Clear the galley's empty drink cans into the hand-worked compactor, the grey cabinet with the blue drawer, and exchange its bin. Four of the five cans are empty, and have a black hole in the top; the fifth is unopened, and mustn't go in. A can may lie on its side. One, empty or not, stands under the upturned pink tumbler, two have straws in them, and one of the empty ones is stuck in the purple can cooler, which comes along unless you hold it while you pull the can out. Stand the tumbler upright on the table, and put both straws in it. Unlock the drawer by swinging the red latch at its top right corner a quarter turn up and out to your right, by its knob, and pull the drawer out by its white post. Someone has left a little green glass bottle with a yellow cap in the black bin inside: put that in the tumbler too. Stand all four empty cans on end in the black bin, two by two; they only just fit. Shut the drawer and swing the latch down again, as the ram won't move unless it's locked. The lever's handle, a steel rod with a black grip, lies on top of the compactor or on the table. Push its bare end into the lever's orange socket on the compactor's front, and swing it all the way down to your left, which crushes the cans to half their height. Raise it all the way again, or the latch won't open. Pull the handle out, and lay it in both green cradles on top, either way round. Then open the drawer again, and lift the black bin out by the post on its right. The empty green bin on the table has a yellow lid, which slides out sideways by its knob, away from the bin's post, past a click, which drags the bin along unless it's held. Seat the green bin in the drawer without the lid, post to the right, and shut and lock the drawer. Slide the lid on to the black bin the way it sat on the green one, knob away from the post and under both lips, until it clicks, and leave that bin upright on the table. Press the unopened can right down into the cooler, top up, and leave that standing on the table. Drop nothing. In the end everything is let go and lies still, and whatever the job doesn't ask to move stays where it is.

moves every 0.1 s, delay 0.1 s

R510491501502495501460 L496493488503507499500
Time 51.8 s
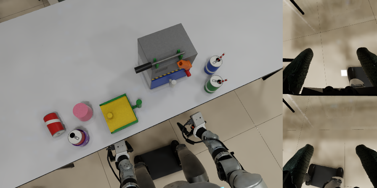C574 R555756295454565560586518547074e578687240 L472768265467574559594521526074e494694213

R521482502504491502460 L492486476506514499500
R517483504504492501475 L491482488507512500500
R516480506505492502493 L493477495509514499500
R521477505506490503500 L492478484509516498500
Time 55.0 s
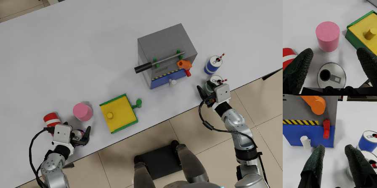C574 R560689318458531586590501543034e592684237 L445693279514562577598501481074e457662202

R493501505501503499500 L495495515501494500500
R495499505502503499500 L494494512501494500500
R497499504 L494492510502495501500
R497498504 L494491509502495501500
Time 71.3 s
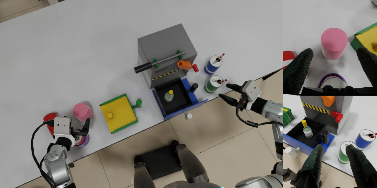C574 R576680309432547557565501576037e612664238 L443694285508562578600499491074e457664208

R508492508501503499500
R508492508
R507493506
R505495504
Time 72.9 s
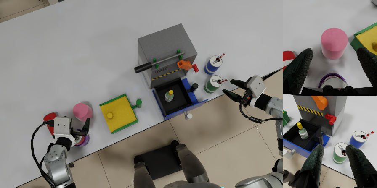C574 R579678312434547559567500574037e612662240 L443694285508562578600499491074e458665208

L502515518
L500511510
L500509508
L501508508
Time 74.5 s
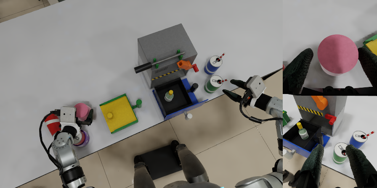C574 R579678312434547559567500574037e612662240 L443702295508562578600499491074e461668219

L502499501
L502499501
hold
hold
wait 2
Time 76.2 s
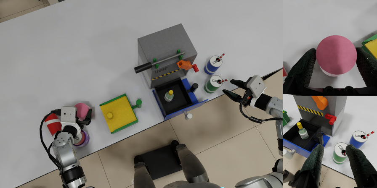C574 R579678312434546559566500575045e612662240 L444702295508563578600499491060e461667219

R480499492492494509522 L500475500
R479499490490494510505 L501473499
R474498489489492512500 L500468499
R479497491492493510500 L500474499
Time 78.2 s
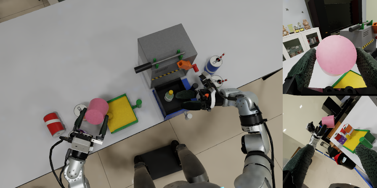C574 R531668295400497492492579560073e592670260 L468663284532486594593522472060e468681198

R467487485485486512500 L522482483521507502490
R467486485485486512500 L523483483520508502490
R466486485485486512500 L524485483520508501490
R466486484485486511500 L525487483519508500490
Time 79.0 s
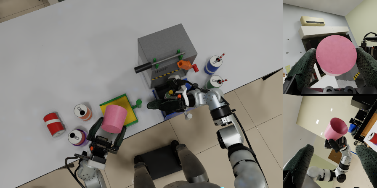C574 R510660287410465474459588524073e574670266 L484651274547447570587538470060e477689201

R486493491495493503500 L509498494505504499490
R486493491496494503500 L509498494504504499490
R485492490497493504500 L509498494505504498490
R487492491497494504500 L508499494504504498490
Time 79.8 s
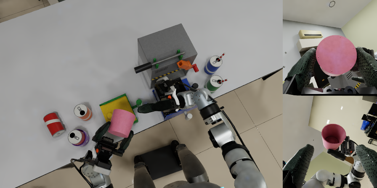C574 R504657285416454471450586509073e567669268 L489647270552438558585543470060e480690204

R491495493500496501500 L504502498500502498490
R493496493501497501500 L502502499
R494496493501497501500 L502502499
R494495493502497501500 L502502499
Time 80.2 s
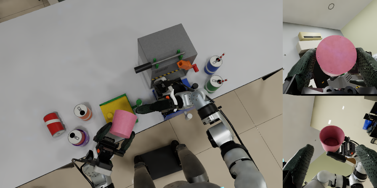C574 R503657285417453471449586507073e566668268 L490647269553437557585544470060e480691204

R495495493502497501500 L502503499
R495496493502497501500 L501502499
R496496495
R498497497
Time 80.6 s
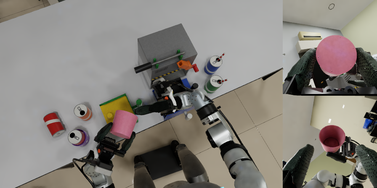C574 R502656284417453469449586507073e565668268 L490647269552436557585542469060e480691204

R499498498
hold
hold
hold
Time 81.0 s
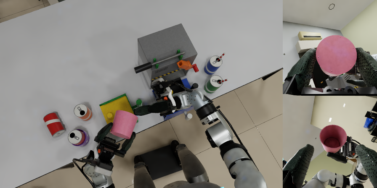C574 R502656283418453468448585507073e565668268 L490647269552436557585542469060e481691204

hold
R493495496499499500500
R486491492
R483487491
R485487493
R487490495
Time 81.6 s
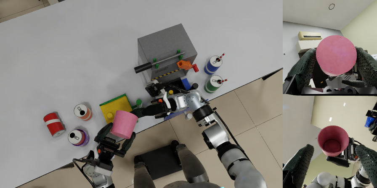C574 R497653280418453468449586506073e562669267 L490647269552436557585542469060e481691204

R492493498
R494494498
R493494498
R493494498
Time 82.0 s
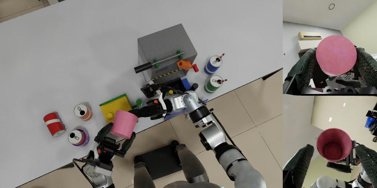C574 R493651279418453468449586506073e560669266 L490647269552436557585542469060e481691204

R493494498
R494495498
R493495498
R495495499
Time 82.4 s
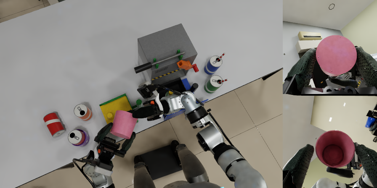C574 R491650278418453468449586506073e558669266 L490647269552436557585542469060e481691204

R497496500
hold
hold
hold
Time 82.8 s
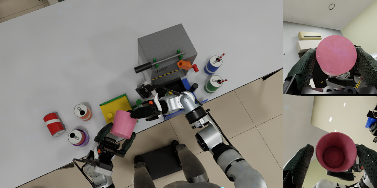C574 R490649278418453467448585506073e557668266 L490647269552436557585542469060e481691204

hold
R500500500499500500460
R500500500499500500460
R501499500499500500460
R501499500499500500460
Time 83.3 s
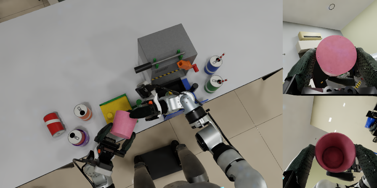C574 R490649278418453468449586506066e557668265 L490647269552436557585542469060e481691204

R501499499499500501460
hold
hold
hold
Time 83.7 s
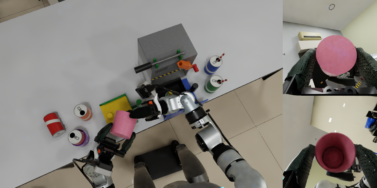C574 R490649278417453468449586506066e557669265 L490647269552436557585542468060e481691204

hold
L500500501500500500515
L500500501500500500515
L500501501500500500512
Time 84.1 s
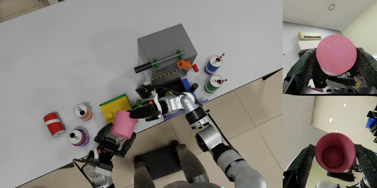C574 R490648278418452468448585505066e557669265 L490647269552436556585542469067e481691204

R498503500 L500500501
R498503501
R499503500
R499503500
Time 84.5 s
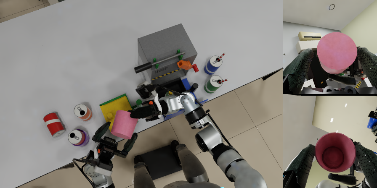C574 R490648278418451468448585505066e557669265 L490647269552436556585542469074e480691204

hold
hold
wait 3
L492510491
L484520483
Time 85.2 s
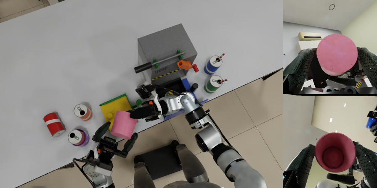C574 R490648277418452468448585505066e557669265 L490648269553436556585542468074e481691203

L477524477
L485521485497500501500
L494520495494500503500
R511507509506503496490 L506518508488501505500
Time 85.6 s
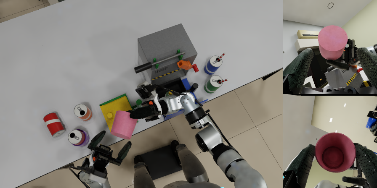C574 R490648277418452468448585505066e557669265 L486656264554439558584542466074e481691200

R521513517512506493490 L514518516484501506500
R519511514511505494490 L515514514487502505500
R519512512511504494490 L516513515487502505500
R523513516513505493490 L518515519484501506500
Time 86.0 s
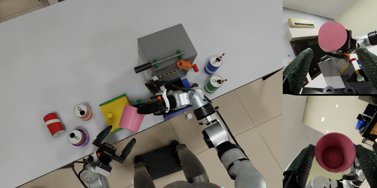C574 R496652283413463468456588519066e563668268 L489661268558451565581541458074e479690198

R519511514510505494490 L515512515487501506500
R519511513511505494490 L516513516487502506500
R524513516513506493490 L518514519485502506500
R519510514510505494490 L514511514488501505500
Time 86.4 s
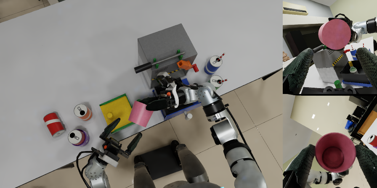C574 R504657288408475470465587534066e569666269 L495666274563468571577539450074e477689198

R519510512511505494490 L515512514487501505500
R523511515513506493490 L517514518485501506500
R530513519517508490490 L522518522481502508500
R529512519517508490490 L523520523480502508500
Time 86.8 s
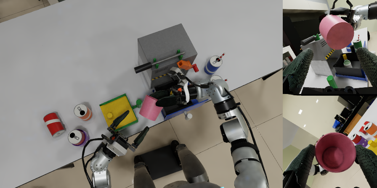C574 R512662294404489474477584550066e577664270 L501671281566485574573535441074e474687202

R529511517517508490490 L522522523479502508500
R529510516517508490490 L521522523479502507500
R529508515518508489490 L521523522479501508500
R528507515518508489490 L521524522479501508500
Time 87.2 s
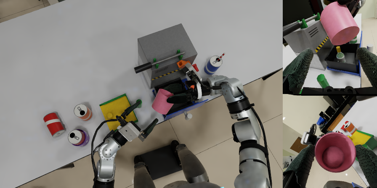C574 R523667299402508483494574568066e585662269 L510677289569509572568526431074e472684211

R529506516518508489490 L520525523478501508500
R529505517518508488490 L519525523478501508500
R530504517518508488490 L518525523478500508500
R529504517517508488490 L517526523478500508500
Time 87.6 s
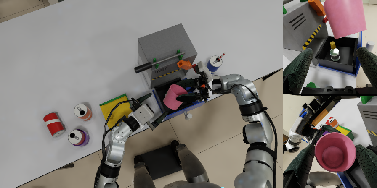C574 R533671304404526494510558581066e592660267 L519684297570533564563515424074e474680226

R530504518517508487490 L517525523478500508500
R530503518517509487490 L516525523478501508500
R530503518518509487490 L508517515486500506500
R530502518518508487490 L499510507493498503500
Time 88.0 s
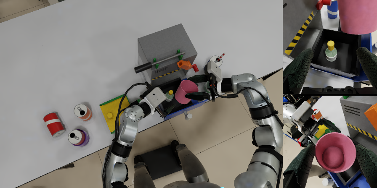C574 R542674308409542507525538589066e598657264 L527692305567554551560501420074e481673239

R521498514512506492490 L496502502
R519498513511506492490 L499496503
R520499513511506492490 L499495503
R522499514511506491490 L499495503
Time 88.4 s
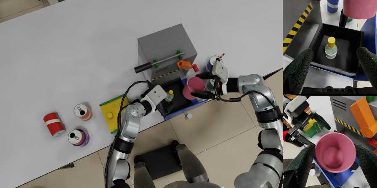C574 R549676312416551518533522592066e601656262 L527694305566557549560499420074e482671241

R516496511508505495490 L499495503
R514496510507505495490 L500496502
R514497510507505495490 L500497501
R515497510507505495490 L500498501
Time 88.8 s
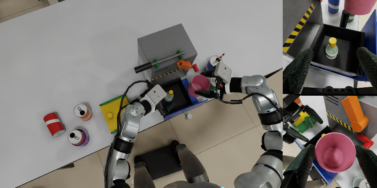C574 R553677314421556525537512592066e603656260 L526694306566557550561499421074e482671241

R515497510507505496490 L501498500
R514496509506504496490
R514496509507504496490
R513496509506504496490
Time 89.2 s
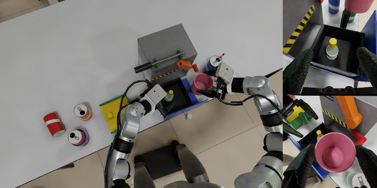C574 R556677315424558529539505592066e604655259 L526693306566557550561499421074e482671241

R511495508505504498490
R508494507503504499490
R507494506503503500490
R507495505502503500490
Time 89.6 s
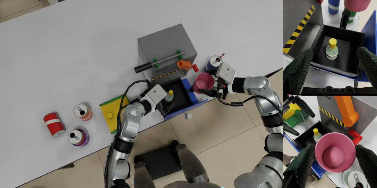C574 R557678316426559532541502591066e604655259 L526693306566557550561499421074e482671241

R507495505502503500490
R507495505502503500490
R506497504
R504498503
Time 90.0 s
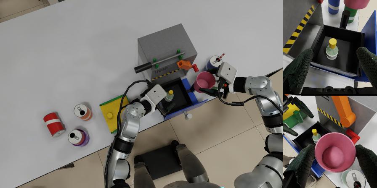C574 R558677317426558534542500591066e605655259 L526693306566557550561499421074e482671241

R503499502
hold
hold
hold
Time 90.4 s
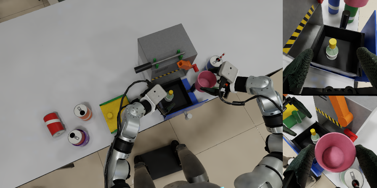C574 R559676317427558535543500590066e605655259 L526693306566557550561499421074e482671241

hold
L505506506500500500463
L510510510500501500463
L510513512500500500477
L506513509500500501495
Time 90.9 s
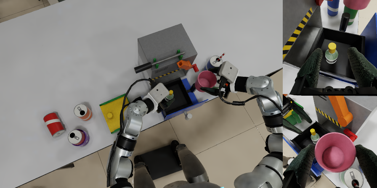C574 R559676317427558535543500590066e605655259 L529694308567556550560499420040e485671242

L505511507
L505509506
L505508505
L504507505
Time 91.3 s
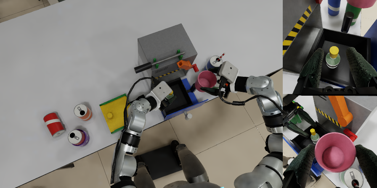C574 R559676317427558535543500590066e605655259 L532697311567556550560499420037e488670244

L504507504
L504507504
L503506503
L501504502
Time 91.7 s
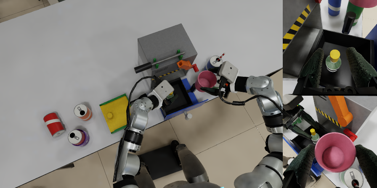C574 R559676317427558535543500590066e605655259 L534699312566556550561499421037e491670245

L500503500
L500502499
L500502499
L500502499
L500502499
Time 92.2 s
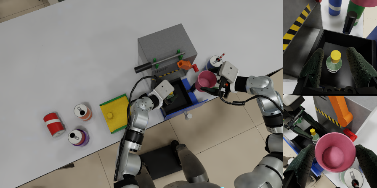C574 R559676317427558535543500590066e605655259 L534699312566556550561499421037e491669245

hold
hold
hold
L500500500499500499463
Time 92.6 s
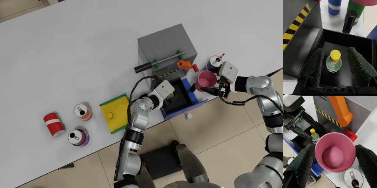C574 R559676317427558535543500590066e605655259 L534700312566556550561499420037e491669245

L500500500499500499463
L499501500499500500479
L500500500500500500485
L500500500500500500485
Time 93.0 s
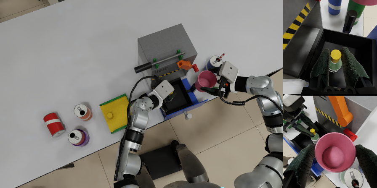C574 R559676317427558535543500590066e605655259 L534700312566556550560499420016e491669245

L500500500500500500485
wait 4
L499486500
L499471500
L500459500
L503455499
L501456496501503497490
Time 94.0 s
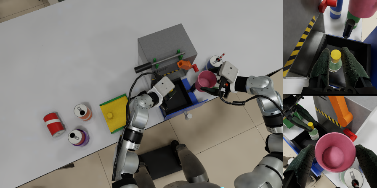C574 R559676317427558535543500590066e605655259 L533691313565557550561500421016e489666246

L499456494503506495490
L498460493504508494490
R494500492500495500490 L499459491505510492490
R488500485500489500490 L499457490505511492490
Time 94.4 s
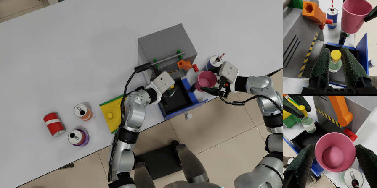C574 R559676317427558535543500590066e605655258 L531677311570553547556500417016e486660248

R484500479500486499490 L499455490506512492490
R484501477500485499490 L502456487506513493490
R483501476500485499490 L502458485505513494490
R484502477499485500490 L502460484505513495490
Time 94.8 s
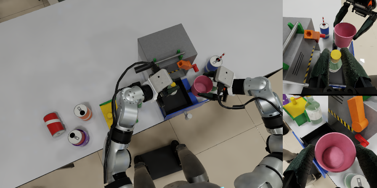C574 R554675311423559524529499596066e605654258 L531663307580546539543501410016e484655248

R482502475499484500490 L510467479503515495490
R480501473499483500490 L519473474502517494490
R483501478500486500490 L517481479501513495490
R482501476500484500490 L522493480500512495490
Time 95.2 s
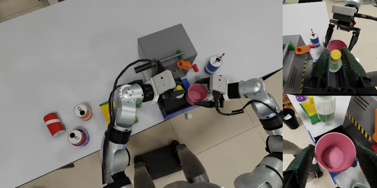C574 R548676303420559509511499599066e605655259 L535653300588541525527502404016e483651249

R479501472500481500490 L527504481499511496490
R484501479500486500490 L521505486499508497490
R492502489499493500490 L510513494499503501490
R498502496 L505521500499500504490
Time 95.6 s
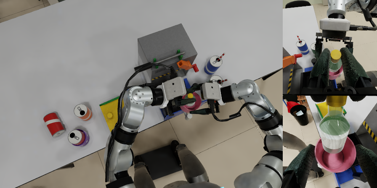C574 R543675296419559496494499600066e604655260 L542655294591539514516500401016e486653249

R498501497 L504518500499500503490
R498501498 L503517501500500505490
R498501498 L502516501500500507490
R499501499 L502517502500500507490
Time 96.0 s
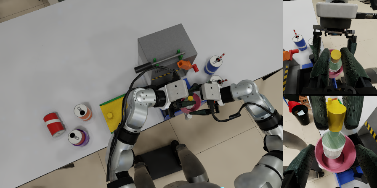C574 R543675295419559495493499600066e604655260 L544661294589544513515499401016e486655249

L501511502500500505490
L500508502500499504490
L500508502499499504490
L501507502499500504490
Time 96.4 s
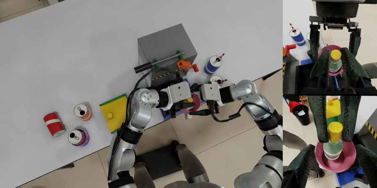C574 R542676295419559494492500600066e604655260 L544666294585550513515499401016e487655249

L501507502500500504490
L500507502500499504490
L501506501500499504490
L501504501500500503490
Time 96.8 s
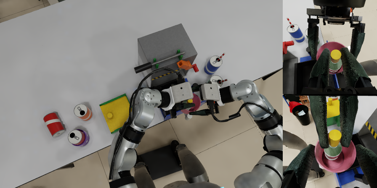C574 R542676295419559494492500600066e604655260 L545669294583555512515499401016e488655250

hold
L500499502
L499498502
L500498501
